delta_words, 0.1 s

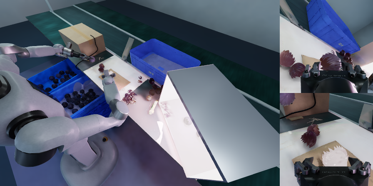R -312 824 836, -22 50 84, 97 0 25, 91. L -453 691 904, 94 34 -1, 27 -77 -58, 55. Camera 872, 1 81 59, 100 -1 0

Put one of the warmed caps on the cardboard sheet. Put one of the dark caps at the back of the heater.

R right 10 up 31 near 25 tipaway 1 open 1 L right 35 down 4 near 23 tipnear 2 cw 3 tipright 1 close 41
